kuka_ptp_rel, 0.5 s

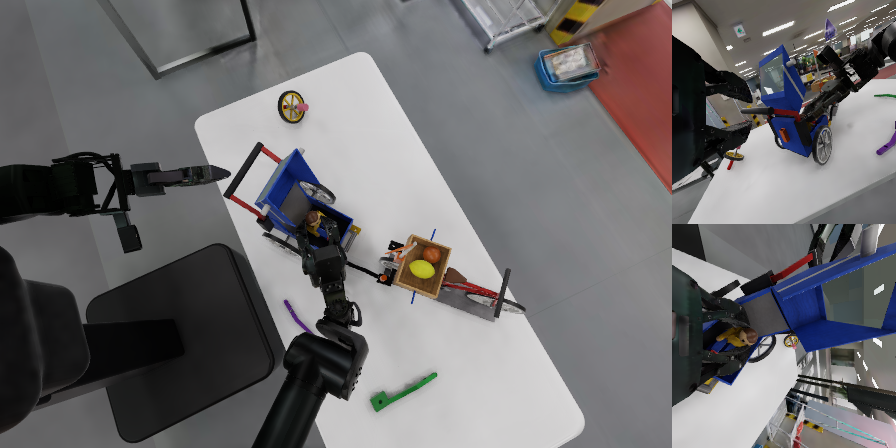R joints -42 -33 61 -80 -34 8 40, 482 41 123, 14 89 -43, 98 -17 -4, 35. L joints 47 14 -4 -154 -103 -4 -32, 352 174 257, 91 -13 -38, -31 39 -87, 37. Camera 449 -166 899, 10 22 -97, 91 -42 0

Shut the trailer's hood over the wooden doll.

R: PTP_REL {A1 0.12, A2 -0.29, A3 -0.06, A4 -0.47, A5 -0.06, A6 0.12, A7 -0.11}
R: GRIP(46.9)
L: GRIP(37.8)
